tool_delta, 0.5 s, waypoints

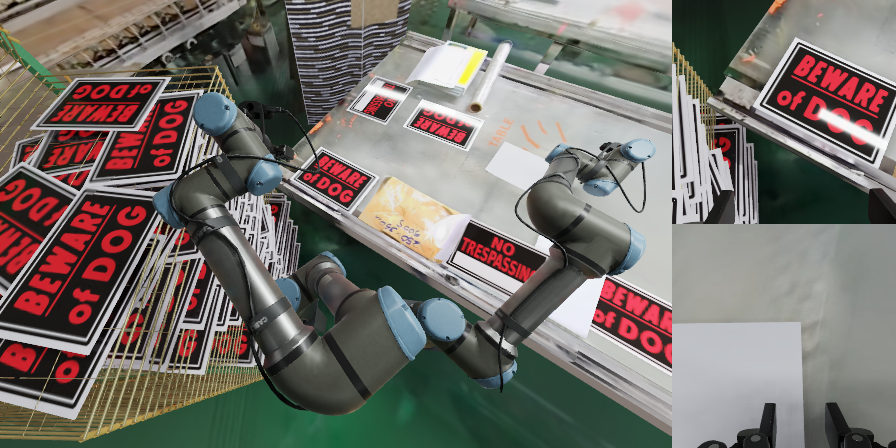R 1001 932 659, 27 91 32, 77 0 -64, 36. L -220 573 517, 7 88 46, 99 -2 -12, 88. Camera 983, -5 89 45, 100 6 0

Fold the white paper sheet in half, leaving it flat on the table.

R484499532500500500501
